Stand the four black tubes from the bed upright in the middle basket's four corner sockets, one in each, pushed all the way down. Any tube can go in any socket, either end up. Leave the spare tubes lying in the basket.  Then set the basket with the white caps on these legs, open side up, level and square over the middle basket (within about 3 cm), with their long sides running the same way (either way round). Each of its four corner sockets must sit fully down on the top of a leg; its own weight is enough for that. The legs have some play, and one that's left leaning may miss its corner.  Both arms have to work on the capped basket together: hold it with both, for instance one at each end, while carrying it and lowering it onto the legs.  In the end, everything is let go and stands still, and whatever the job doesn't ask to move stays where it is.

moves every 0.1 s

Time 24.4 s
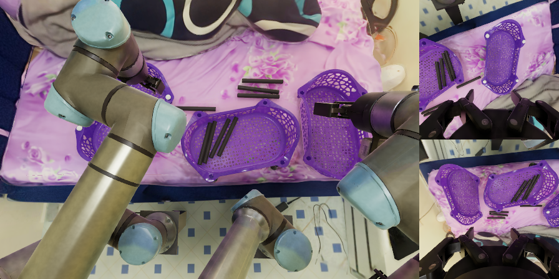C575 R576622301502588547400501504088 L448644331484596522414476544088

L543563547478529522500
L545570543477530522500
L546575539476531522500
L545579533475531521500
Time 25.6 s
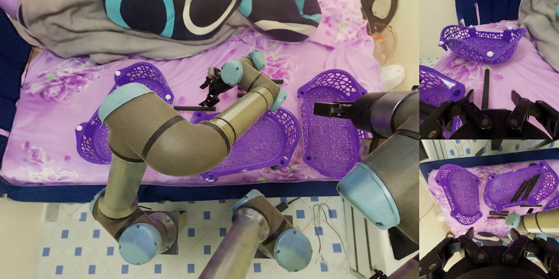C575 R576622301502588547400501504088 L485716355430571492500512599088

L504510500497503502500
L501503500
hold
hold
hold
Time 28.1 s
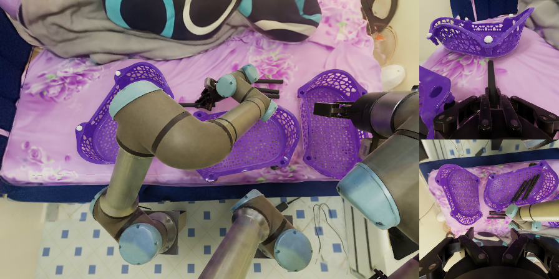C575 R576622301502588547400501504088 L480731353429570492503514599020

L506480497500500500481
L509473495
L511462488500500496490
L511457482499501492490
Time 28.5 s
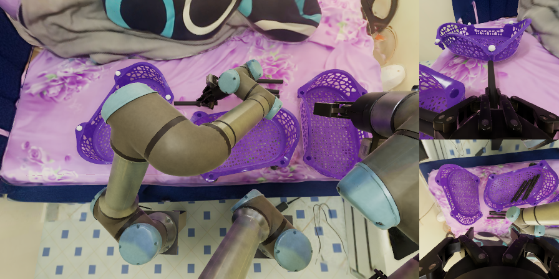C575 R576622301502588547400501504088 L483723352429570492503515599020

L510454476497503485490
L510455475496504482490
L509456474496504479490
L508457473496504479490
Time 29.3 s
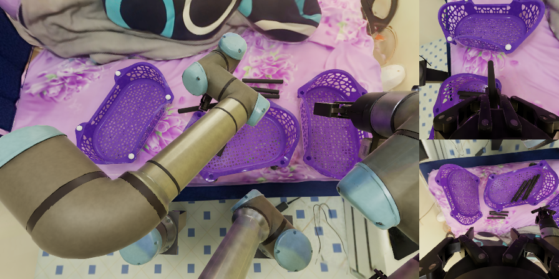C575 R576622301502588547400501504088 L489690330472595487522519596020

L506458469496504479490
L505458469495504479490
L506459468495504479490
L505459468495504479490
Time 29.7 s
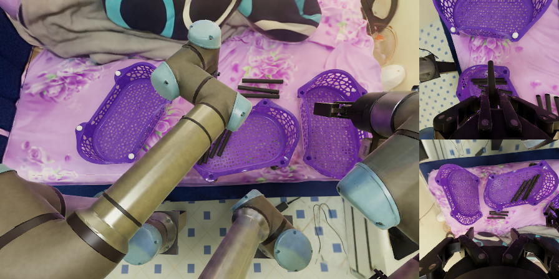C575 R576622301502588547400501504088 L491677320494598483531518593020

L503474479497503487490
L501488491499501495490
L500500500
hold
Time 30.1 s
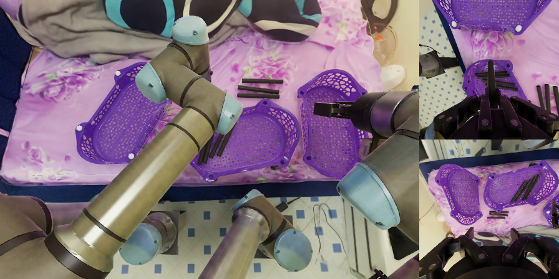C575 R576622301502588547400501504088 L492670315505598480535517592020

hold
hold
L502501495500500498490
L505507480498501492490
L509514459495503484490
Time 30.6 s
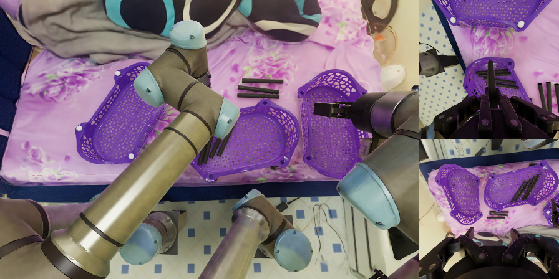C575 R576622301502588547400501504088 L493672311510597479536516592020

L512518441493504477490
L513518429493505472490
L512515423494505469490
L509512424495506469490
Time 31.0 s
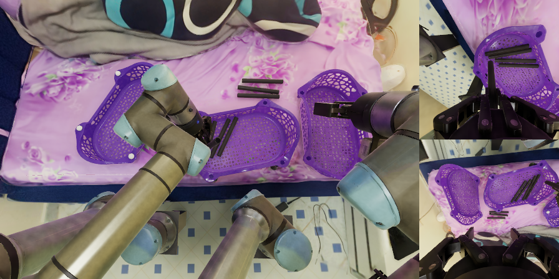C575 R576622301502588547400501504088 L497678288537588470546511588020

L506508431496505472490
L503505445497505477490
L501502464498503485490
L500500485500501493490
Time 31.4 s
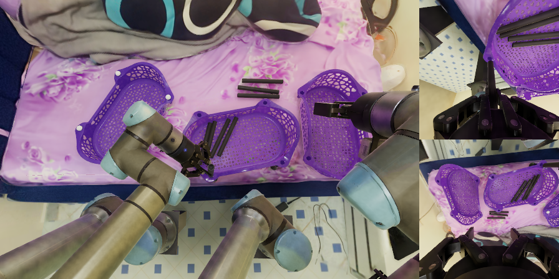C575 R576622301502588547400501504088 L499680267560571463553499585020

L500499496
hold
hold
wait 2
L500505499
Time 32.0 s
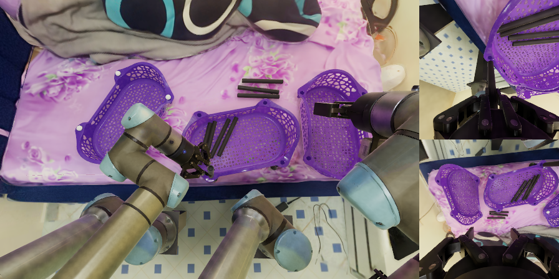C575 R576622301502588547400501504088 L498680266561571464552498585020

L500508499
L500510498501500500490
L500509499
L500509499
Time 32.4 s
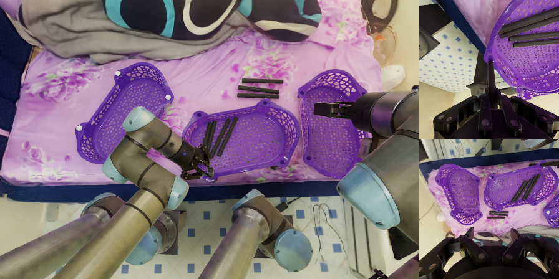C575 R576622301502588547400501504088 L498683266561571465552498585020

L500509500
L500509500
L500508500
L500507500
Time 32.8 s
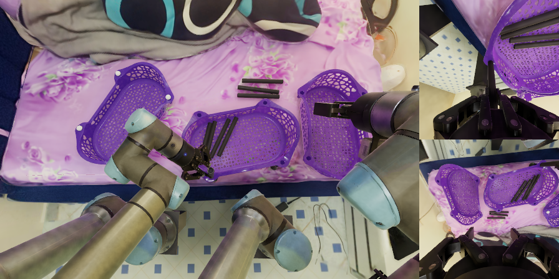C575 R576622301502588547400501504088 L498686266561571465552498585020

L500506500
L500506500
L500505500
L500505500
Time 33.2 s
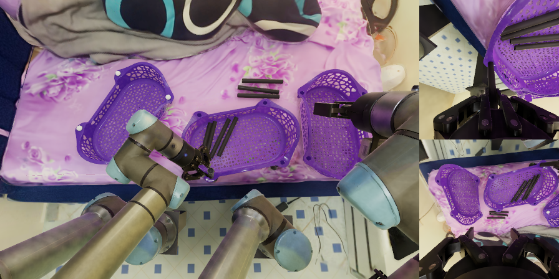C575 R576622301502588547400501504088 L498688266561571465552498585020

L500504500
L500504500
L500503500
L500503500
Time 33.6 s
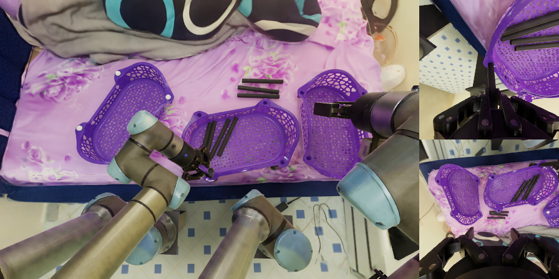C575 R576622301502588547400501504088 L499689266561571465552498585020

L500503500
L500503500
L500503500
L500503499
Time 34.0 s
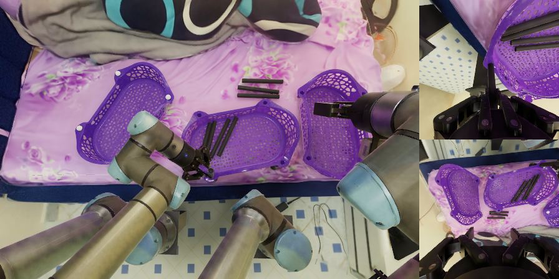C575 R576622301502588547400501504088 L499690266561571465552498585020

L500503499
L500503500
L500503500
L500504500
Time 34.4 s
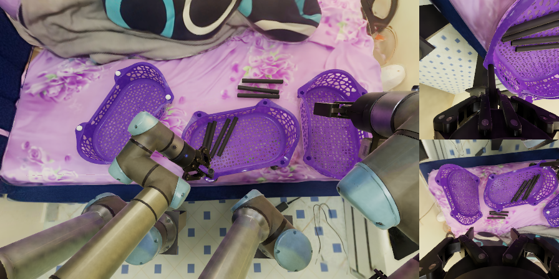C575 R576622301502588547400501504088 L499691266561571465552498585020

L500503500
hold
hold
hold
hold
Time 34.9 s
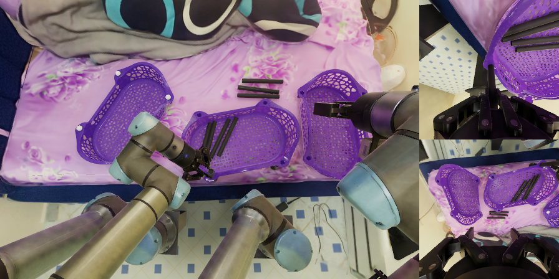C575 R576622301502588547400501504088 L499692266561571465552498585020

L499500500500500500531
L499500500500500500531
L500500500500500500531
L500499500500500500521
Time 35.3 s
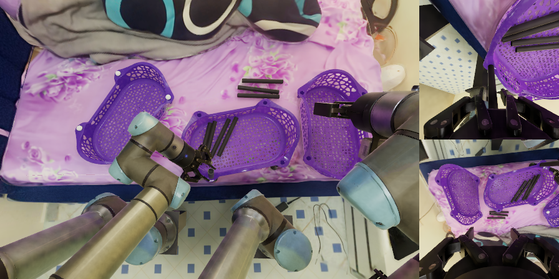C575 R576622301502588547400501504088 L499692266561571465552498585047

L492491505500500500508
L483483509
L477475514
L477474514
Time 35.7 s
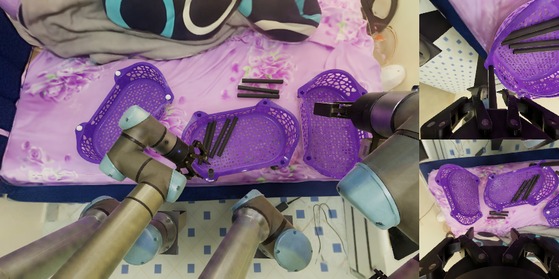C575 R576622301502588547400501504088 L493685269561571464552498585050

L479476513
L481478512
L489487507
L495494503
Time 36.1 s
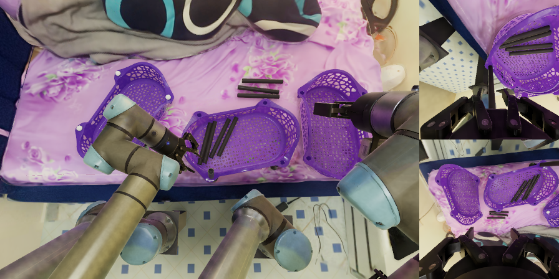C575 R576622301502588547400501504088 L487679272561571464552498585050

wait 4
L498501506499498502500
L490503522498492505500
L476506545497484511500
L459510566495476516500
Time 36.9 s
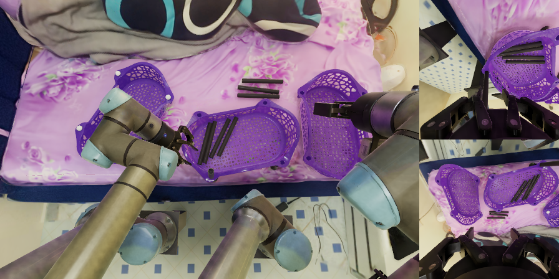C575 R576622301502588547400501504088 L481680283559575470541504591050

L440515582493469520500
L419520591492462522500
L398524594491457524500
L378528588490454525500
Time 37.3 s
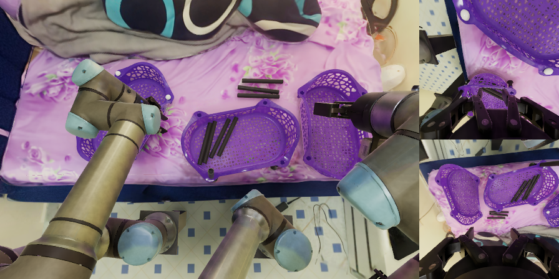C575 R576622301502588547400501504088 L450688315545588487490519598050

L363532577489453524500
L409521544493470515500
L406522533493471514500
L394525527493468515500
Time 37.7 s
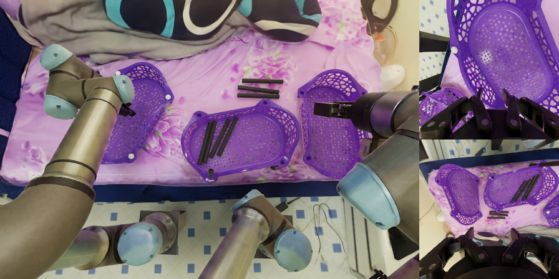C575 R576622301502588547400501504088 L411697334528596494445521580050

L360533527492458518500
L380529512494465515500
L406523503495473511500
L442515499496484507500
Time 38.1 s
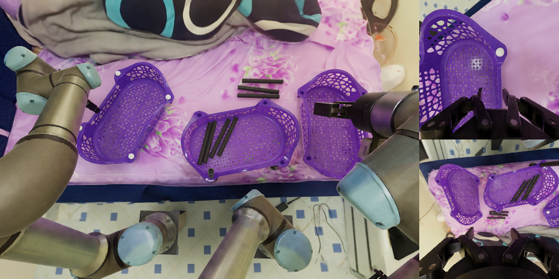C575 R576622301502588547400501504088 L369707338512599495414513549050

L475506499498493503500
L494501500
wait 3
R500500501
R501502505500502503500
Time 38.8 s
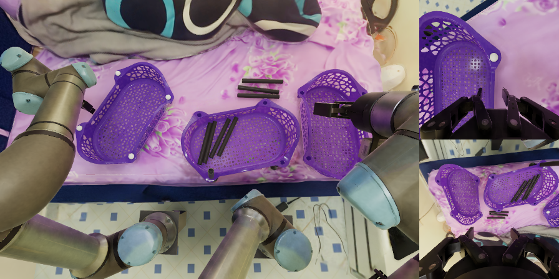C575 R576623301502588547400500504088 L366708338511599494412512545050

R503504512499504506500
R505507519499507509500
R505510525498508512500
R506514530497511515500
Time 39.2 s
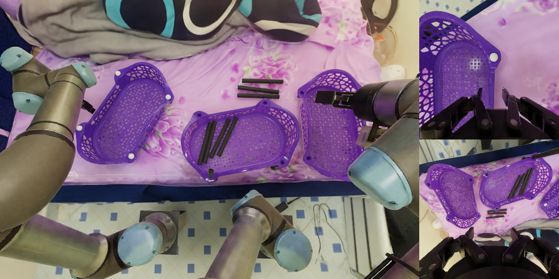C575 R578626308495589545402488513088 L366708338511599494412512545050

R506517535496512517500
R506521539495514518500
R504526543494515520500
R503531547492517521500
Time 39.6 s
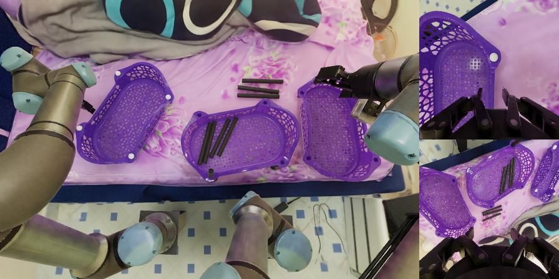C575 R580634323482589541411467532088 L366708338511599494412512545050

R501537549490518522500
R499541550488519522500
R497547550487520523500
R494551550485521523500
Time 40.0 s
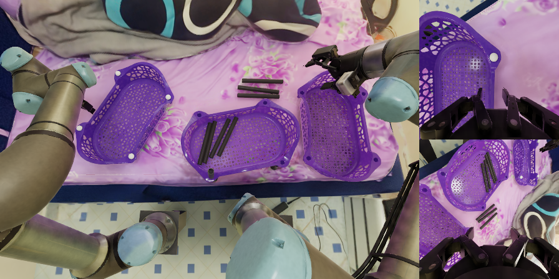C575 R580650341465587535434451558088 L366708338511599494412512545050

R491556548484521522500
R487560547482520521500
R484563543481520520500
R482564540480519519500
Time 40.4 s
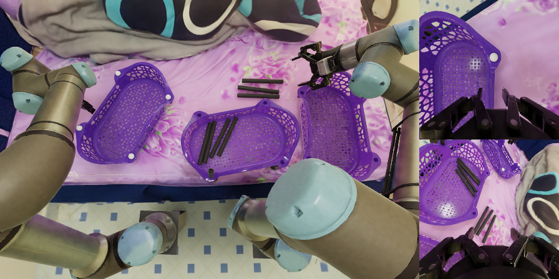C575 R575672358450583526466454582088 L366708338511599494412512545050

R480565535480519518500
R478565531480517516500
R476564526480516515500
R477560522481514513500
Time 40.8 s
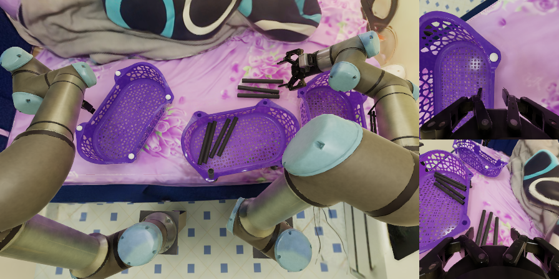C575 R567695369438577518494473596088 L366708338511599494412512545050

R477556518482514511500
R479550514484512509500
R481544510485510508500
R485536507488507506500
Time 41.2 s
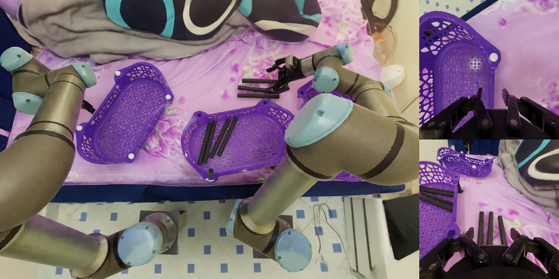C575 R559713374432572512510493599088 L366708338511599494412512545051

R488526505491505504500
R492516503495503503500
R497507501498502502500
R499502500
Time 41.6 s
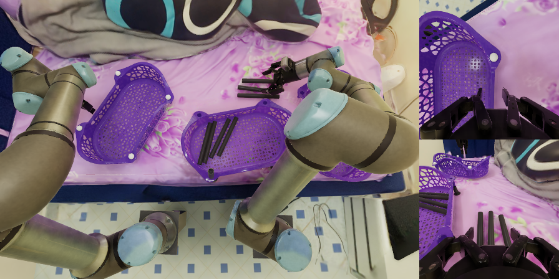C575 R557719375430570510514500599088 L366708338511599494412512545051

hold
hold
hold
R498505502500500500460
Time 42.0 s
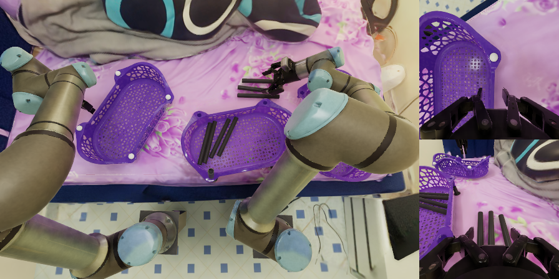C575 R557719375430570510514500599087 L366708338511599494412512545051

R496510503500500500460
R494515503500500500460
R494515502500500500465
R494515501500500500480
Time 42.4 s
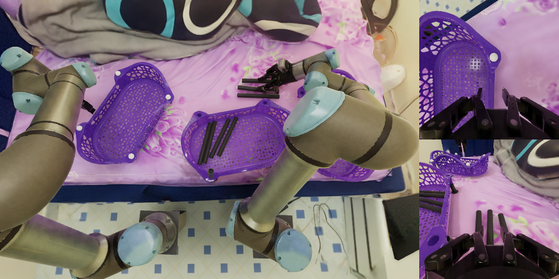C575 R555723376430571511515500599039 L366708338511599494412512545051

R494515500500500500490
R494515500
R493516500
R494515500
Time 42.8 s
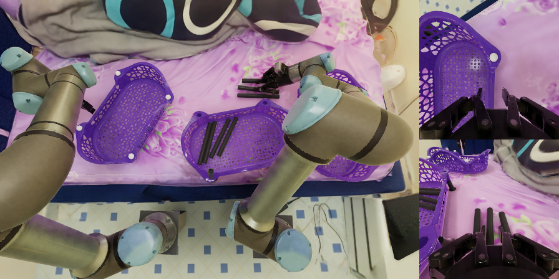C575 R553728376430571511515499599034 L366708338511599494412512545051

R494514500
R495511500
R496509500
R498506499499500500466
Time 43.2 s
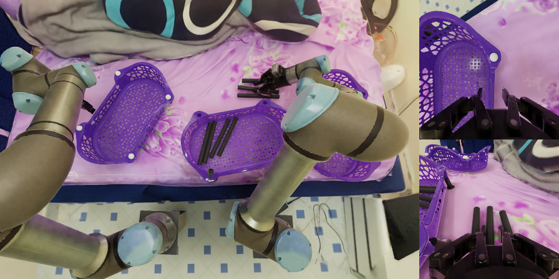C575 R552731376430571511515499599033 L366708338511599494412512545051

R498504499499500500466
R499503499499500500469
R499502500500500500481
R500502500500500500481
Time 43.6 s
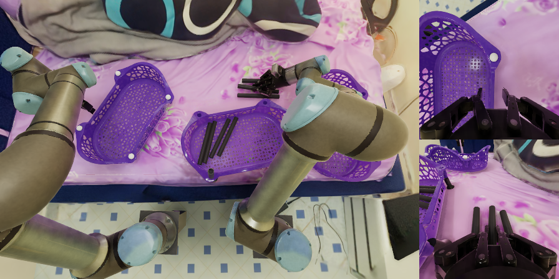C575 R551732376430571510515500599019 L366708338511599494412512545051

R500502499500500500481
R501497498
R503493497
R506482494
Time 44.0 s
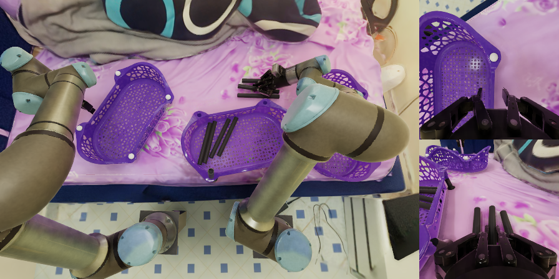C575 R552730376430571510515500599019 L366708338511599494412512545051

R508474492
R510464484498501496490
R511459479497502493490
R511455474494504487490
